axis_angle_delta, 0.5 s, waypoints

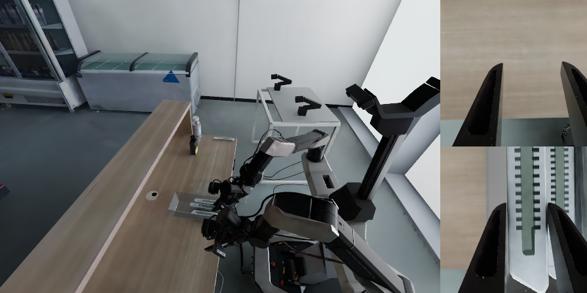R 502 21 94, 67 4 -74, -5 -99 -10, 22. L 500 204 136, 71 -4 -70, -6 -100 0, 33. Camera 422 538 864, 8 -78 -62, -99 -11 0

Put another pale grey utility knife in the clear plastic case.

right position: 0.0 0.2 -0.7; rotation: 0.74 -0.12 -0.67 0.6; gripper: 0.0
left position: 0.0 0.0 0.0; gripper: 3.4
